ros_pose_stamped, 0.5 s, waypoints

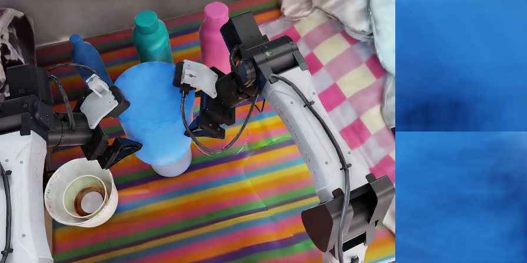R 368 66 279, -1 72 -69, 100 -2 -4, 93. L 329 199 286, 39 -60 -70, -83 -56 1, 96. Camera 1 0 880, 47 8 -88, 3 -100 -7
right_pose: {position: {x: 0.3684, y: 0.0660, z: 0.2788}, orientation: {x: -0.664, y: -0.636, z: -0.267, w: 0.289}}
right_gripper: {position: 0.0934}
left_pose: {position: {x: 0.3292, y: 0.1990, z: 0.2856}, orientation: {x: 0.813, y: -0.432, z: 0.341, w: 0.188}}
left_gripper: {position: 0.0959}

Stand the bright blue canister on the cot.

right_pose: {position: {x: 0.2954, y: 0.0351, z: 0.3071}, orientation: {x: -0.648, y: -0.638, z: -0.290, w: 0.299}}
right_gripper: {position: 0.0927}
left_pose: {position: {x: 0.2629, y: 0.1476, z: 0.3078}, orientation: {x: 0.798, y: -0.437, z: 0.362, w: 0.204}}
left_gripper: {position: 0.0955}
